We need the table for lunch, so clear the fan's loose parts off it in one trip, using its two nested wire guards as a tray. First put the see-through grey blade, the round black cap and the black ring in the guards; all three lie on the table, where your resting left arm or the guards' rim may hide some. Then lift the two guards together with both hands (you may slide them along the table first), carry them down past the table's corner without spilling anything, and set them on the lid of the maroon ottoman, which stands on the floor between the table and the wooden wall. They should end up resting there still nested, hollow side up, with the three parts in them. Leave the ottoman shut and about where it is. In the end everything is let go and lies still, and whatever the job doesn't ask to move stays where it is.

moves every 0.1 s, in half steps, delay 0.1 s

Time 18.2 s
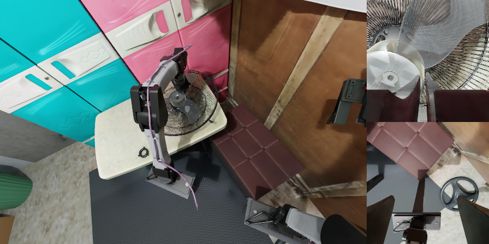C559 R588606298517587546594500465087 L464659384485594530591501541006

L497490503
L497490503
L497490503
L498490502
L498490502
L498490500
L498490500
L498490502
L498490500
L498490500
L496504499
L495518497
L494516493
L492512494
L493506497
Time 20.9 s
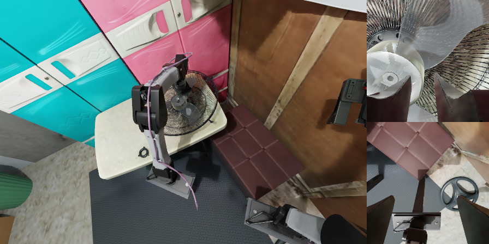C559 R588606298517587545594500465087 L464666384485594532591501541029

L497506495
L497506497
L497504497
L499504496
L499504496
L497504497
L497504497
L497504497
L497504497
L499504496
L499504496
L499504496
L499504496
L499504496
L501504496
L502504498
hold
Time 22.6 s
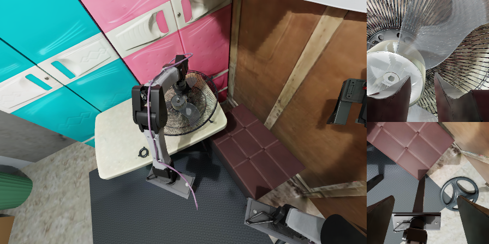C559 R588606298517587545594500465087 L464667384485594531591501541029

hold
L500480502500496498500
L501458506500492498500
L500416508502486498500
L501380520510478498500
L484396502512474497511
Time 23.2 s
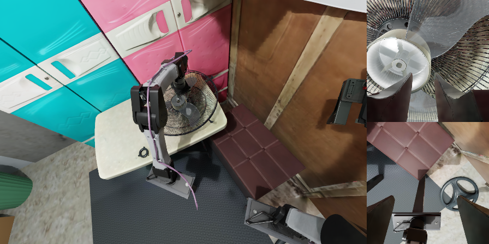C559 R588606298517587545594500465087 L463660381483595526590505543029

L467424481512472499511
L453442457510472498506
L442462442506474501506
L438478434504476501506
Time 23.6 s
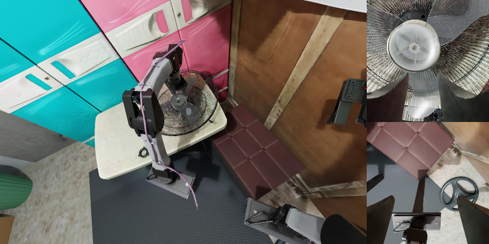C559 R588606298517587545594500465087 L459649376481594527585502552041

L439492432502478502500
L455494455504482499500
L457494454504484499505
L452494450504482499505
